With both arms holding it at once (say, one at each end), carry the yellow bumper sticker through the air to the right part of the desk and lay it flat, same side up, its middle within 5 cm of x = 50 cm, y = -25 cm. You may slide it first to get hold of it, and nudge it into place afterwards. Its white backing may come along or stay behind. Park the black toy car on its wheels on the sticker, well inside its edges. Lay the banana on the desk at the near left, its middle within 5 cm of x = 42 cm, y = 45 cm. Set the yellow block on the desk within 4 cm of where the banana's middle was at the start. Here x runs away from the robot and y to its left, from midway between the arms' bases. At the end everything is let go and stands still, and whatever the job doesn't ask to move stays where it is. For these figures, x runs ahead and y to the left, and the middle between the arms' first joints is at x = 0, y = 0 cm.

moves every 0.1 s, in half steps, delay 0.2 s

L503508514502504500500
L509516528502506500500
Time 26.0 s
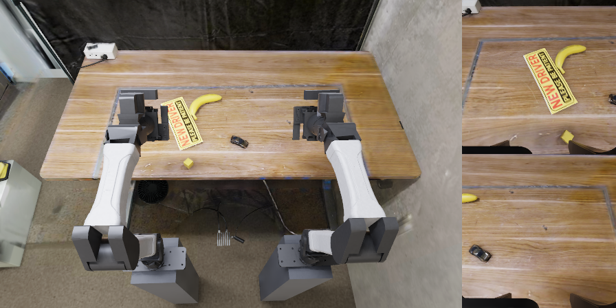C558 R563686387497567574600501503074 L442683386500565576600500500074

L516528549504510498500
L521544561502516498500
L526552569502520500500
L528556570502522500500
L530558570502522500500
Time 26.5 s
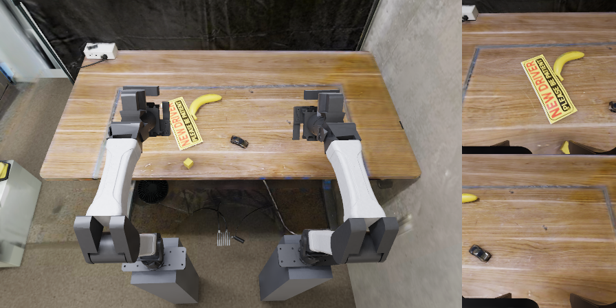C558 R563686387497567574600501503074 L443684393502562578600500498074

L531560568502522500500
L533558568502522500500
L533556568504524500500
L532554570506524498500
L532546572508524498500
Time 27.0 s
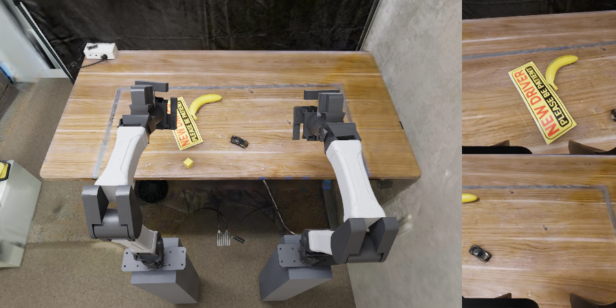C558 R563686387497567574600501503074 L447693406510561579599499488074

L532542574508524498500
L532536576510522501500
L534532578510524501500
L534532576510524501500
L534536576510524499500
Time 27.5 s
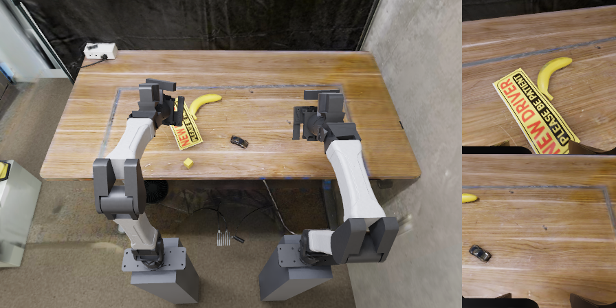C558 R563686387497567574600501503074 L451703418519559578597499477074

L532540572508522498500
L532542570508524498500
L534542570508524500500
L535542568508524500500
L535544568508524500500
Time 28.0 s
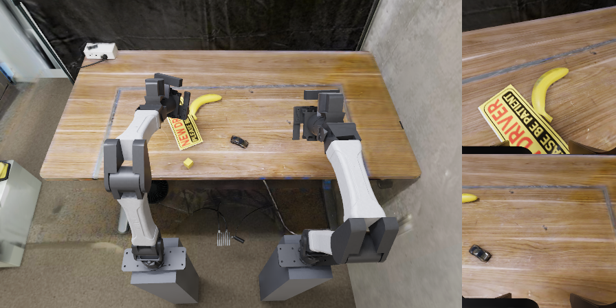C558 R563686387497567574600501503074 L454709433529555579594499467074

L535548566506524500500
L535550566504524500500
L535550562504522500500
L535550554504522500500
L530544538502518500500
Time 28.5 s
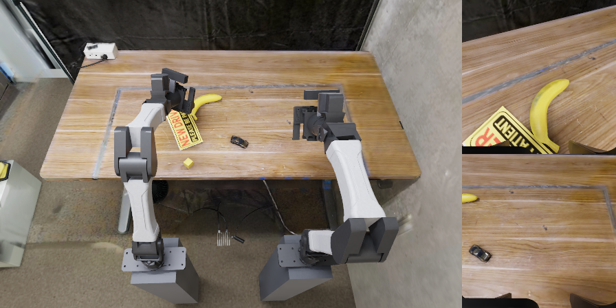C558 R563686387497567574600501503074 L458716447537550578590501456074

L527542529500516500500
L525538525500514500500
L523536523500514500500
L521538517498512500500
L519540511496512500500
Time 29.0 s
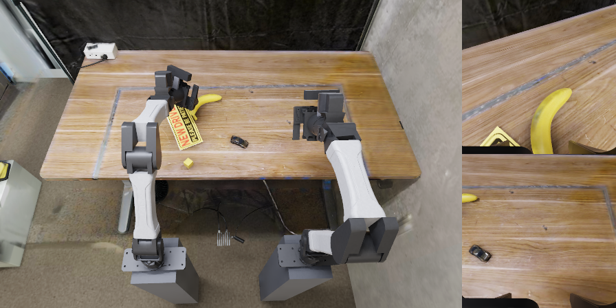C558 R563686387497567574600501503074 L461719456543547577587502450074

L520542509494510500500
L520542507494510500500
L518544507494510500500
L518546501492510502500
L516544497490508501500
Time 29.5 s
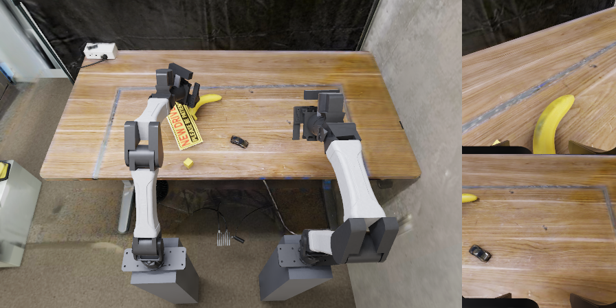C558 R563686387497567574600501503074 L462720460546545577585504447074

L514542491490506501500
L515542489490506499500
L515542487490506499500
L515542487490506499500
L511540489490506501500
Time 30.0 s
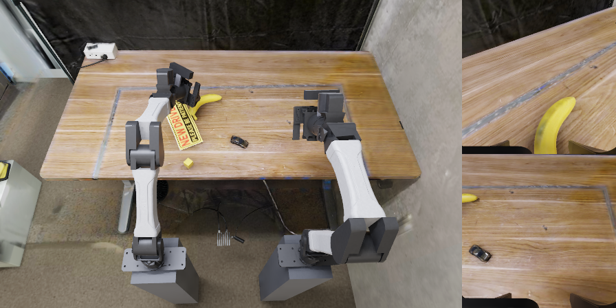C558 R563686387497567574600501503074 L463721461547544576584504446074

L509532488492504502500
L502520492494502500500
hold
L498496500
L496496500
